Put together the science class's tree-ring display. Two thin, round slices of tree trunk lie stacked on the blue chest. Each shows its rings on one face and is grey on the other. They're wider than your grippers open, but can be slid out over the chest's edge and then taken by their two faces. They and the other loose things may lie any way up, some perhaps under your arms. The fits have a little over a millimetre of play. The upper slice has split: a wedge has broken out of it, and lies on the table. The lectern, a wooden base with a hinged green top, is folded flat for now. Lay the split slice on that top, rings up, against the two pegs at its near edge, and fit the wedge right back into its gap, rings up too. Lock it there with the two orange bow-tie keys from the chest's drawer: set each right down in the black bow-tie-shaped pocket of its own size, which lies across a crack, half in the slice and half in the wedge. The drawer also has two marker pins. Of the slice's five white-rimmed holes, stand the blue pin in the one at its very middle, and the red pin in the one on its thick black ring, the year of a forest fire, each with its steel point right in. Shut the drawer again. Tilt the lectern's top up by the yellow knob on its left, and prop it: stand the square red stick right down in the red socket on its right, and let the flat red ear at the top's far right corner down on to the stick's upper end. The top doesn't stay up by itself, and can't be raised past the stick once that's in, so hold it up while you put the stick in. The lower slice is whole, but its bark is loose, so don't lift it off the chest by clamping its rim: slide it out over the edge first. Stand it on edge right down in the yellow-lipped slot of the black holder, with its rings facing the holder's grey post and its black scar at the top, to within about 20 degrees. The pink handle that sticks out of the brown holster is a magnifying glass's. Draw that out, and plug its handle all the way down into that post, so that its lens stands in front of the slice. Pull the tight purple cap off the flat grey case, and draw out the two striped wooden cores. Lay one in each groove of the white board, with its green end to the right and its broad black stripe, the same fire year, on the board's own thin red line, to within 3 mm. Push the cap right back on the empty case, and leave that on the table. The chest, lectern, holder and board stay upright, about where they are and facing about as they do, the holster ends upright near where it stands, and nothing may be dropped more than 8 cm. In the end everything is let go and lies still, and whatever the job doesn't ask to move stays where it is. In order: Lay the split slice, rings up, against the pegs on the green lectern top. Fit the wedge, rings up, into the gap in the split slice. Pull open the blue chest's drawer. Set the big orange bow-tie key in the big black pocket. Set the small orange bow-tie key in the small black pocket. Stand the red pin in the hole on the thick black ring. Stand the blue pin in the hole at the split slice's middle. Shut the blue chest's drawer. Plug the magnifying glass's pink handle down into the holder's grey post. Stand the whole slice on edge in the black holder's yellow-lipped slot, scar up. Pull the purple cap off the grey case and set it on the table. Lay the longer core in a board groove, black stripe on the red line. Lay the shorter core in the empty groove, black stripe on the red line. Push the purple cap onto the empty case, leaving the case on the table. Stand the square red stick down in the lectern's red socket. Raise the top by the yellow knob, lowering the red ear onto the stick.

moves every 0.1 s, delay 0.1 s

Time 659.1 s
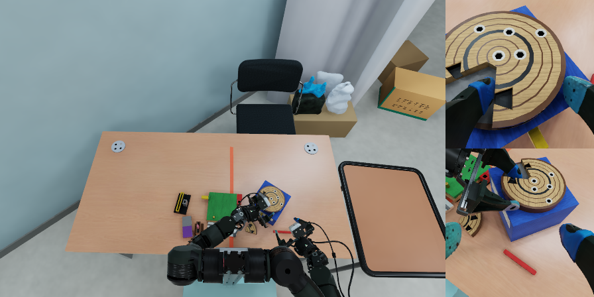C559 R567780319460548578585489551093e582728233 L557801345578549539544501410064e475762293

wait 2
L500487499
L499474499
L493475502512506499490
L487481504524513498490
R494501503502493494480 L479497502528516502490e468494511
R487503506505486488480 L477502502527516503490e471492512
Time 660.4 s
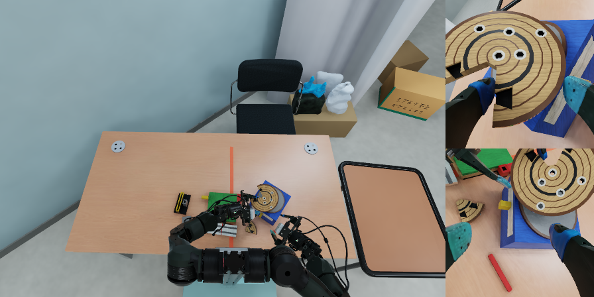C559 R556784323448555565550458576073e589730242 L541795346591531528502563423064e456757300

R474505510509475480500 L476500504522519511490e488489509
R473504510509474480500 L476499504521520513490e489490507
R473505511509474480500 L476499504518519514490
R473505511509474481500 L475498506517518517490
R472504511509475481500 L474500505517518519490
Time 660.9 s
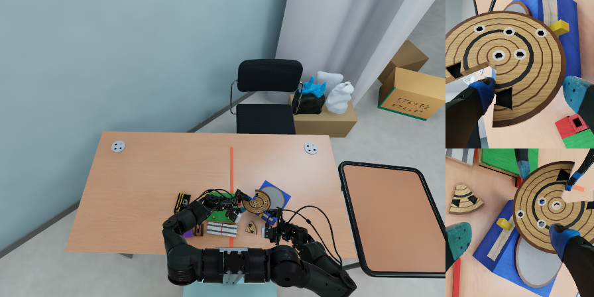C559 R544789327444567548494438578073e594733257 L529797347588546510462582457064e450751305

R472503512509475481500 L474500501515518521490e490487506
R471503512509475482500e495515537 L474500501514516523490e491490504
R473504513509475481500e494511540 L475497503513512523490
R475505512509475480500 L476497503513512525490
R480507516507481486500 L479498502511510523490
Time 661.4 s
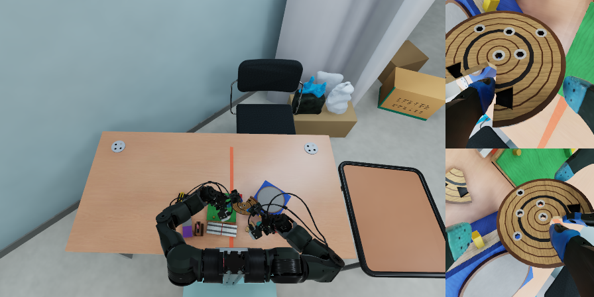C559 R531793331452581535440441554073e592741274 L514799348563578505423563493063e445743309

R485510520505487491500 L483499500508508518490e499495503
R494507514503494495500 L491499500504504510490e500501499
R497501506 L499497500
L501499499
hold
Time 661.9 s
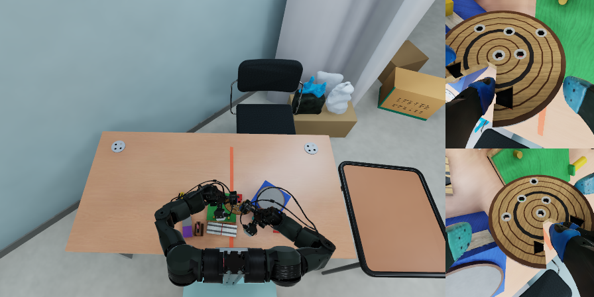C559 R526796336456584532426445540073e589742285 L508798349544589509410544507063e444740312

hold
hold
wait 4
R499503506
R498505510501500500500
R497504511
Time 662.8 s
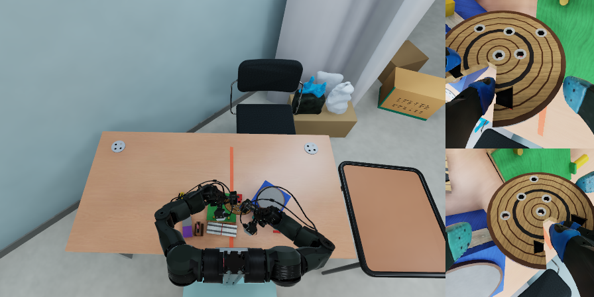C559 R526796338456584533426446539073e588743286 L508798349545589509411544506063e444740311

R497503509501500501500
R497502508e500496509
R498502507501500501500e501494509
R499502507
R500504507
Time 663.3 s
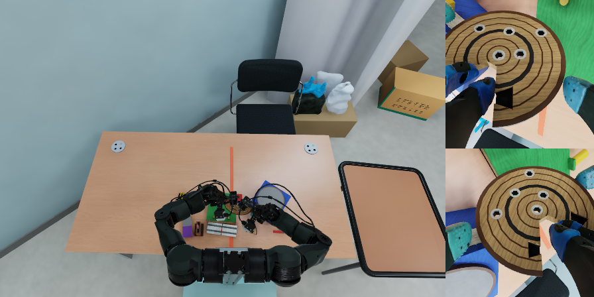C559 R525798342456583534426445538073e587743289 L508798349545589509411544506063e444740311

R499503505
R499501502
Re502496503
R499499500501500501460e502496503
R500499501501500501460
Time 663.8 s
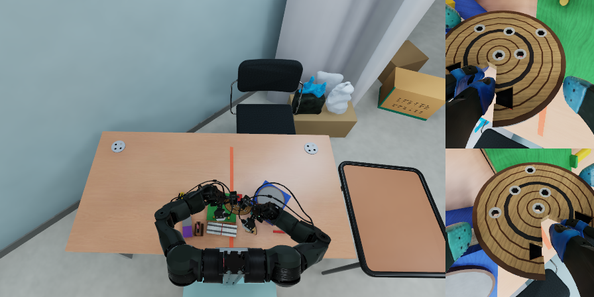C559 R525799343456583534426445538069e587742291 L508798349544589509410544506063e444740311

R499498501501500501460
R500498501501500501460
R500498501500500501460
hold
hold
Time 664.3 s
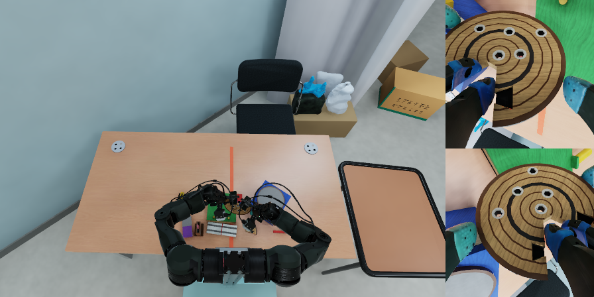C559 R525800343456583533426445538064e587742291 L507798350544589509410544506063e444740311

hold
hold
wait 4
L500499500500500499514
L501500499500501499509
L500500500500501500506
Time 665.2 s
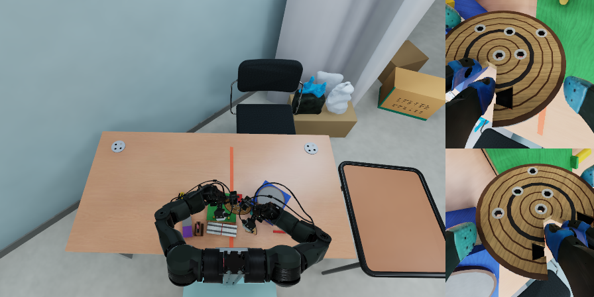C559 R525799343455583534426444538064e587742291 L508798349545589509411545506068e444740311

R501503499
R501503498
R501502498
R501502498
R500502498
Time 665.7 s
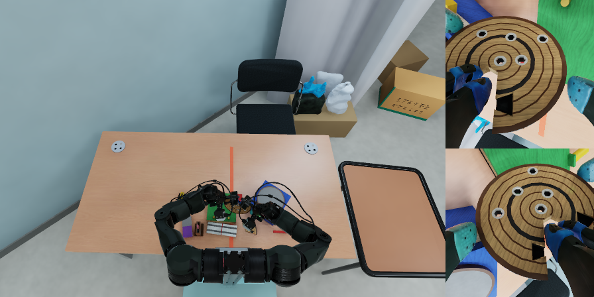C559 R525799344455582534427444538064e587742291 L508798349545589508411545507072e443740311

L494491491
L489482482500499499500
R495502500497506505490 L472477495
R491504499493512510490 L460477512
R484507499490518516490 L458481522
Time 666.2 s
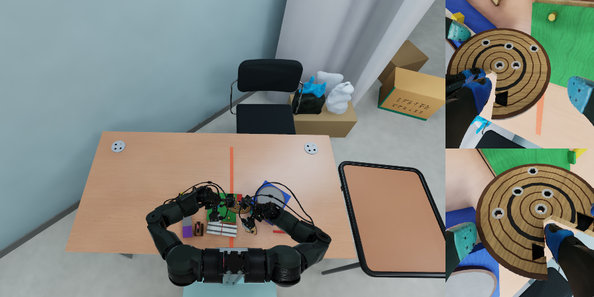C559 R524799344454582534431442544064e586743291 L500792345546589506411546506072e437737308

R482508500488522519490e491513495 L466484522
R481508500487522520490e491512496 L483492511
R483509500488521519490 L495497505e499503497
R481509500488522520490 Le501505498
R481509499487523520490
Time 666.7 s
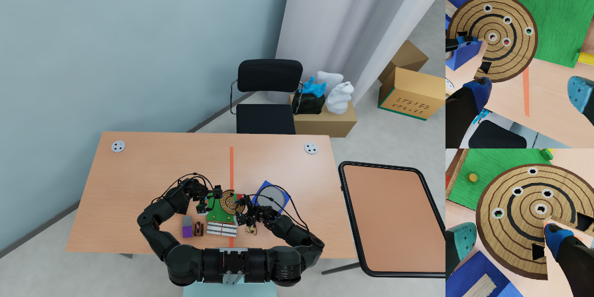C559 R515803344441572538474439575064e581750287 L489787352546589509411545507072e432732306

R482508500487523519490
R482508500487523519490
R482508501487523520490
R482508500487523520490
R483508500487523520490
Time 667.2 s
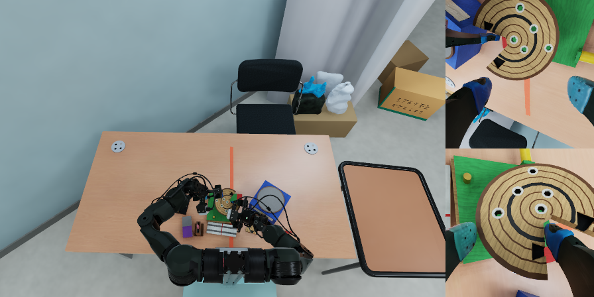C559 R506807344436560548526458587064e572758280 L489786352546588509411546507072e432733306

R482508500487523520490
R482508500488523520490
R481508500488522521490
R487514500491516515490
R493519502494511509490
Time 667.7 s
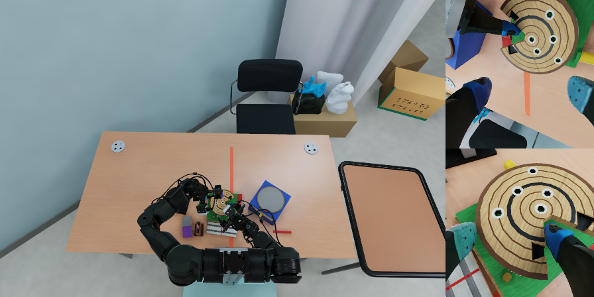C559 R497811344438550561566492575064e560764274 L489787352546588509411546506072e432733306

R498513502497506504490
R499505501499502502490
R499498502
R499498502
R499498502
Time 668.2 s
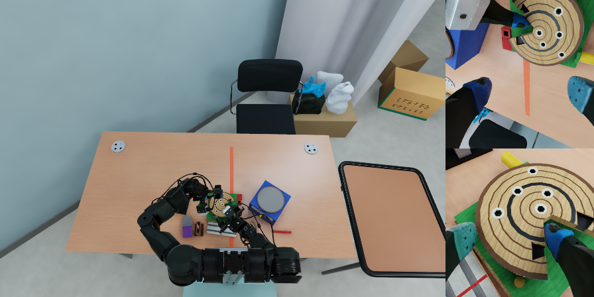C559 R496815344439549563571499570064e555765273 L489787352546588509411546506072e432733306

R499498502
R499498502
hold
hold
hold
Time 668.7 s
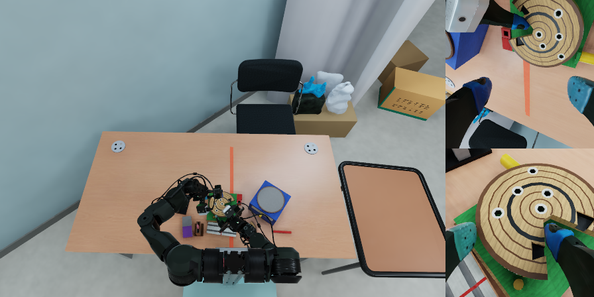C559 R496815344439548563572499570064e555765273 L489787352546588509411546506072e432733306

hold
R499505499
R498510497500499500490
R499514497
R500514498
R499510498
R499508498
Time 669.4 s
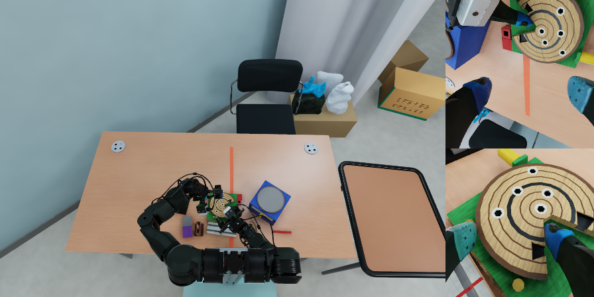C559 R496819344439548563572500569064e554765275 L489787352546588509411546506072e432733306

R498504498 L500504495497491498500
R499502498 L501509490494483496500
R499501498500499499514 L501514485490476494500
R499501498500499499508e505499505 L500515485489471493500
R504488497499499498505e515498497 L502515485489469493500
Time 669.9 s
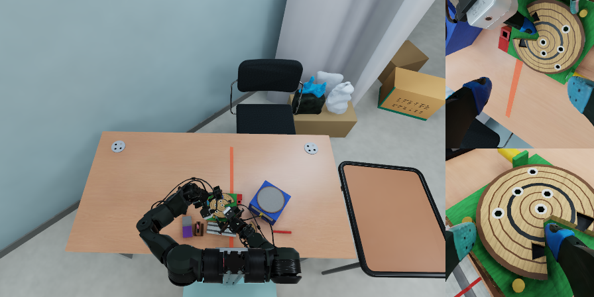C559 R495820344439548564572500569068e554765275 L490791348549586513417551477072e431737302

R509474496498499497500 L506515484489470493500
R531467494496503497500 L512515484489471494500
R548469489494504496500 L517516483488471494500
R560473487492504493500 L521516482488471493500
R558473487492503493500 L525515482489470491500
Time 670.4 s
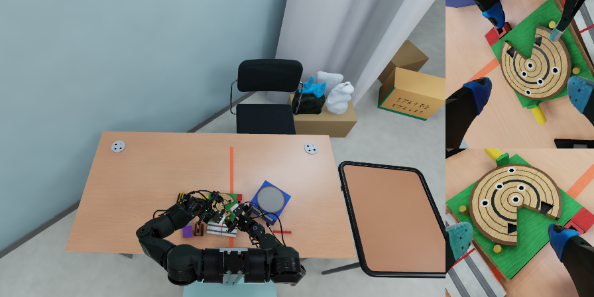C559 R510809342445557561574500567071e567761269 L495799341550584524452549427072e431743295

R557472488493503494500 L524514485489470491500
R557474487492504494500 L523514484488470492500e516520490
R558474487492504493500 L523514485488469493500e519519491
R557474486491503492500 L523516484488470494500
R558475486491503492500 L528516483487470494500
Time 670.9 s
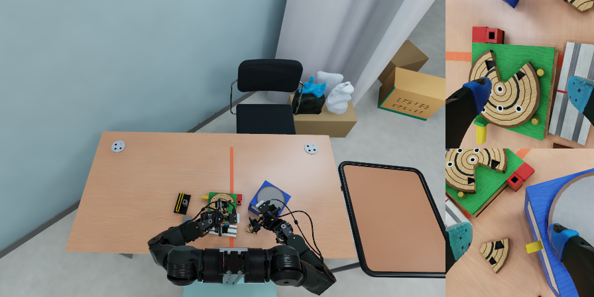C559 R540795337457571556580501560071e587746262 L508806334545582534507535407072e440755289

R557476486491503492500 L529515485486469496500
R550482488492502493500e518456493 L535515485485469498500
R540486489493502494500e509469493 L538515486484469500500
R522495492495502497500 L540514488484470502500
R508501495497500498500 L540513489484471502500
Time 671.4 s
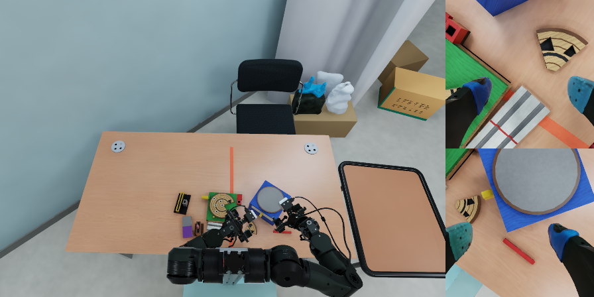C559 R565785332468580550583498556071e597727258 L525814327529590533559511420072e462765284

R500503496 L530519489488479502500
R499503497 L519526490492487502500
R499502497 L504520494496494502500e504495516
R500502497 L495507503501500504500
R500501498 L499499505
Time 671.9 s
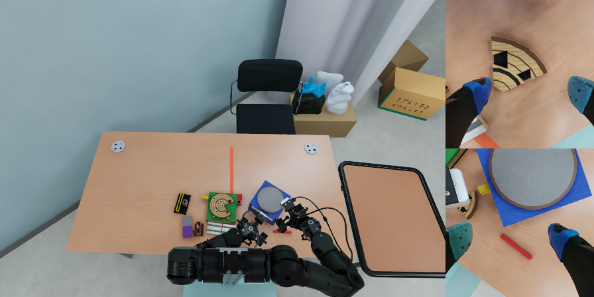C559 R566785332468581549582499557071e598725258 L537823321520595523578499437072e479764286

L499499503
L498500502
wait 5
L499506501
L499510502500501499500
L498512502
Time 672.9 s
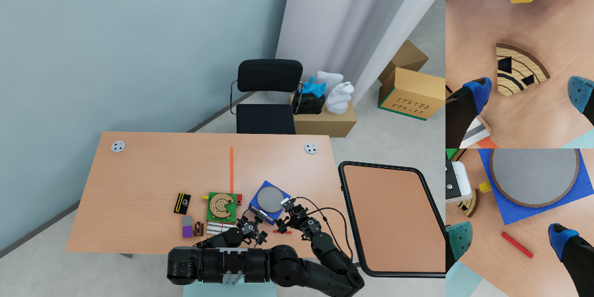C559 R566785331468582548582499557071e598725258 L537823322520595525578500438072e479764287

L498510502
L499508502
L500506501500502500500
L499506501
L499507500
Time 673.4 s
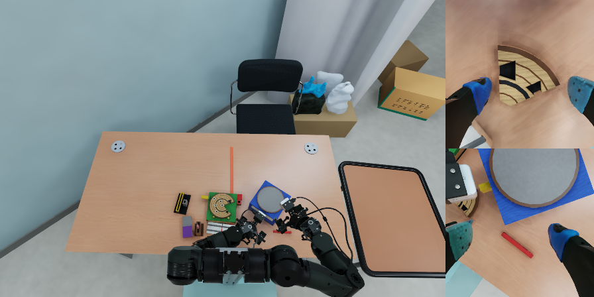C559 R566785331468582548582499557071e598725258 L536827323521595525578499437072e479763289

L500506500
L500503501
hold
L500501499500499500460
L500501499500499500460
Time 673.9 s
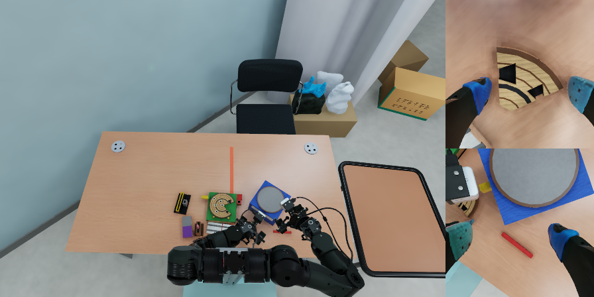C559 R566785331468582548582499557071e598725258 L536829324521595525577499436065e479763290

L500501498500500500460
L500501499500500500460
L500500500500500500460
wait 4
L498486502500502500490
L495472504501503500490
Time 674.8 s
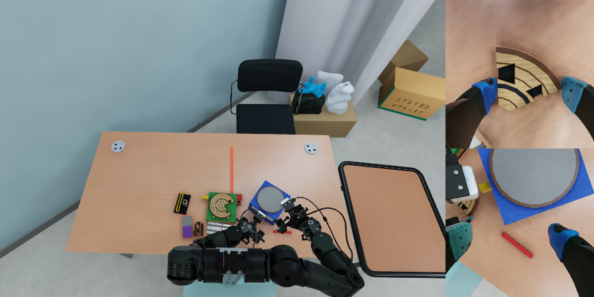C559 R566785331468582548582499557071e598725258 L536829323521595524577499436058e477762291

L481472523503515498490
L469478539505527495490
L453485549506530498490
L452485549506530498490
L468495536504523498490e480487514
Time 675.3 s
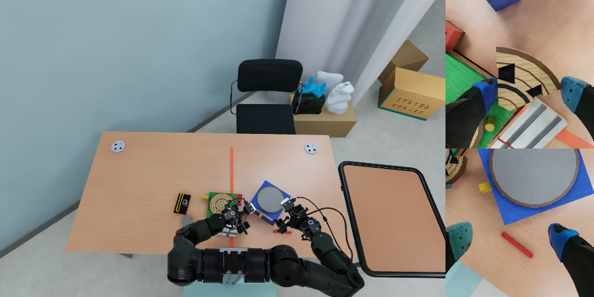C559 R566785331468582548582499557071e598725258 L521820336531593517547501412058e462759299

L478507525503515499490e495494507
L490509509500507500490
L496503502
L502499500
L504498500
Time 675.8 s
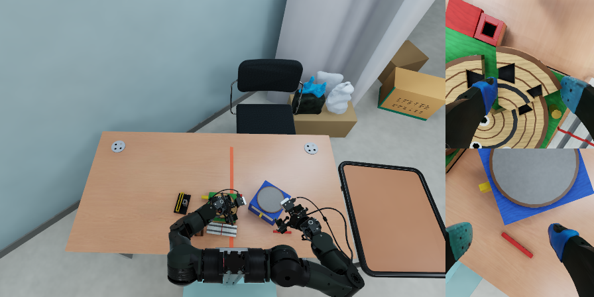C559 R566785331468582548582499557071e598725258 L512821345535592514531503405058e457755303

L503498500
L503498500
hold
hold
L504503499501501498490
L507507497502502498490
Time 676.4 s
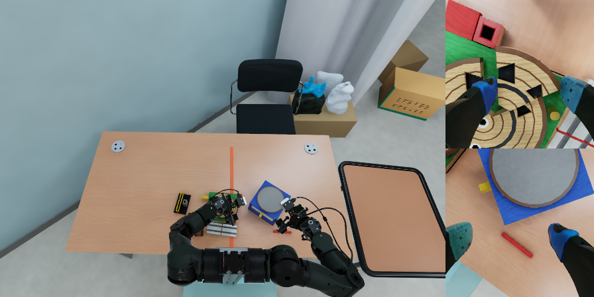C559 R566785331468582548582499557071e598725258 L513821345536592515530503405058e458755303

L505508496
L500507497
L498505499
L498504498
L499502499500500500514
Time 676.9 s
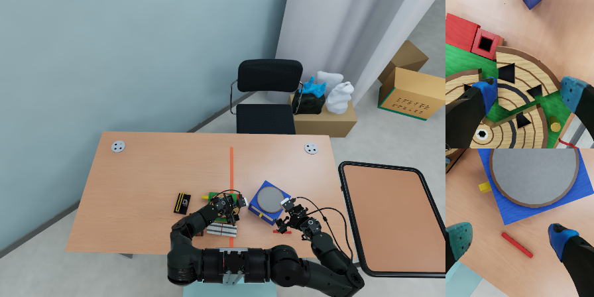C559 R566785331468582548582499557071e598725258 L515822345538591516528505404058e459756303

L499502498500500500507
L499502499
L498502498
L499502499
hold
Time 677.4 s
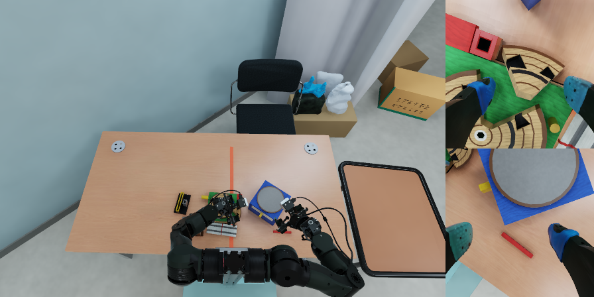C559 R566785331468582548582499557071e598725258 L515823345538591516528505404065e459756303

hold
L497489502501494500500
L496478505502488500500
L500481509505478498523
L503490511508470497523
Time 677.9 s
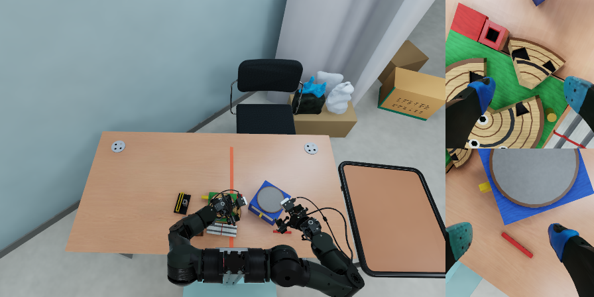C559 R566785331468582548582499557071e598725258 L514819346535591523540507409070e457757301

L501499507508467498513
L502499506508467497500
L502506506506474497500
L500514505504481498500
L497512503501489500500
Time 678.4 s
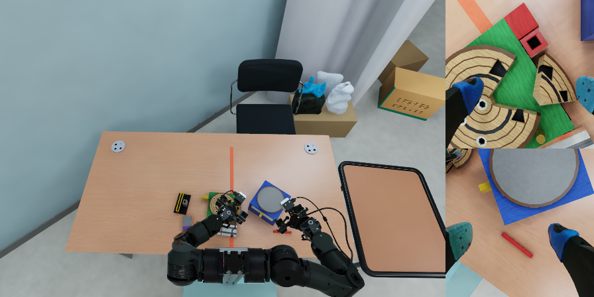C559 R566785331468582548582499557071e598725258 L514819351519585550580515443088e462761295

L497505500499496501500
hold
L501499501
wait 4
L494499505
L488498509
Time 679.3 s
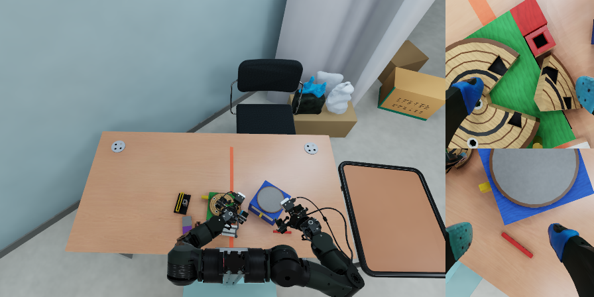C559 R566785331468582548582499557071e598725258 L513821351516585551584515448088e464762294

L485499510
L484499510
L485499510
L482500510500498502500
L483501508501498502500
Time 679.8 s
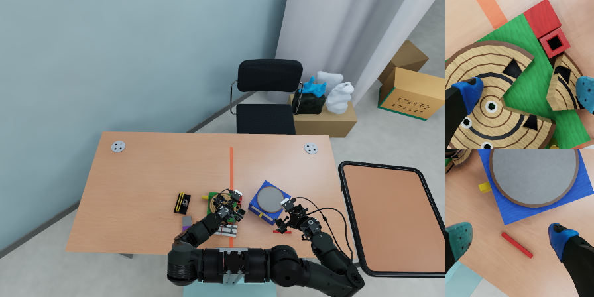C559 R566785331468582548582499557071e598725258 L510820354519585549584513447089e462761295

L486502505500498503500
L488504502500498503500
L491504500
L497492496
L500481493499500502500
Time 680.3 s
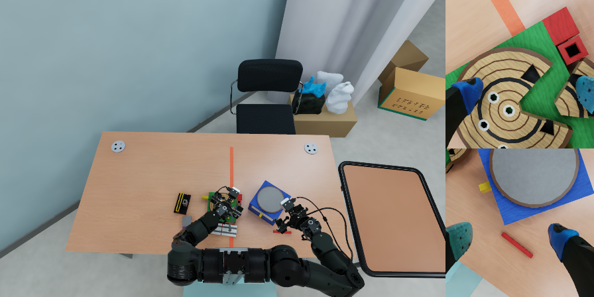C559 R566785331468582548582499557071e598725258 L506819357515584551585515449089e459761295

L493471480497500495500
L485466469495500489500
L478473467495499490500
L484477474497500491500
L495486485498501494500
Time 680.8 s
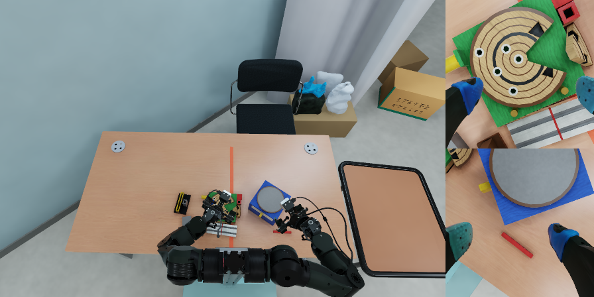C559 R566785331468582548582499557071e598725258 L498808345522587545587504450089e446759289

L499494496
L503498499
L502499499
L502499500
L502499499
L502499499
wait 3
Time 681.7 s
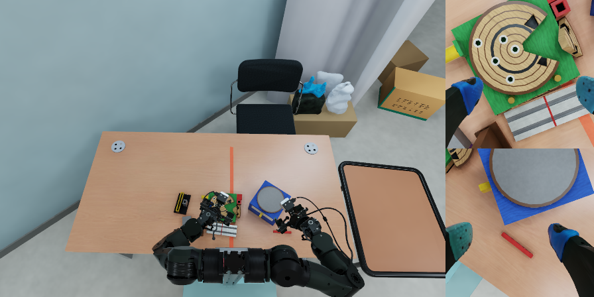C559 R566785331468582548582499557071e598725258 L497805343525586544587501450089e444758287

L512504500502507507482
L522508499504514515482
L535513497504521521490
L536515498505524525500
L538516498505524527500
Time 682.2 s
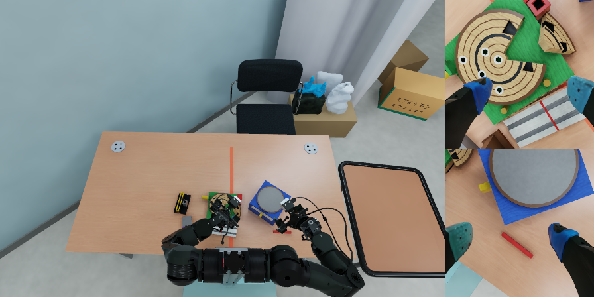C559 R566785331468582548582499557071e598725258 L507809341514589544571521433071e452760292

L536516499505524528500
L526519503504519522500
L515523507504513516500e536503494
L501516507503506509500e519504491
L497509499498500503500
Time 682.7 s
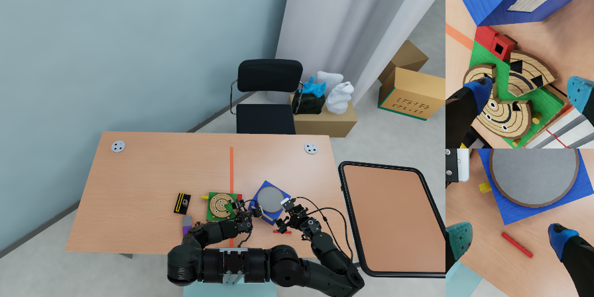C559 R566785331468582548582499557071e598725258 L521817343497587550532548418071e473759299

L498502500
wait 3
L496502501500499500500
L493503501499498499500
L493506502
L495507504
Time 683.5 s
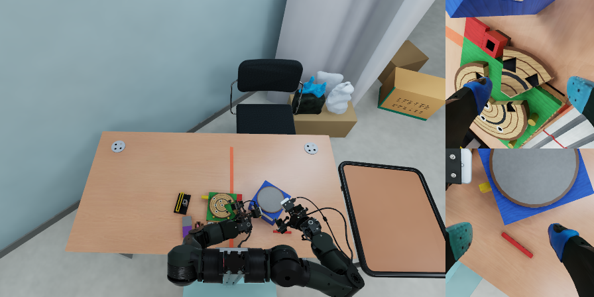C559 R566785331468582548582499557071e598725258 L520819343496588548533547418071e474760298

L498507504e504503493
L499506503e505503493
L500506500
L499507502
L499505502
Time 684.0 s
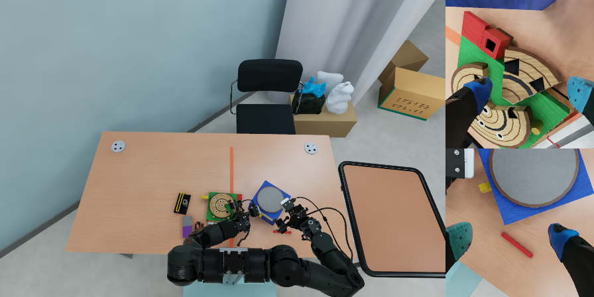C559 R566785331468582548582499557071e598725258 L518823344496588548533547418071e475761297

hold
hold
L501500500500500500460
L501500500500500500460
L501499500500500500460
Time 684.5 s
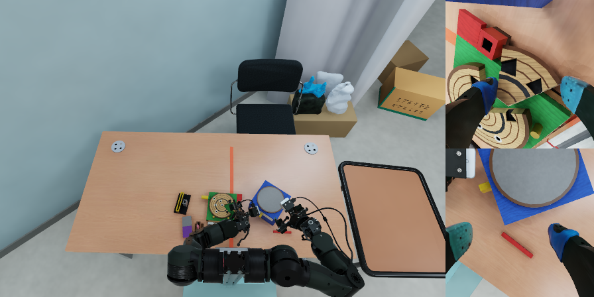C559 R566785331468582548582499557071e598725258 L518824344496588548533546418059e475761297

L501499501500500500460
L501500501500500500460
L500500500
hold
hold
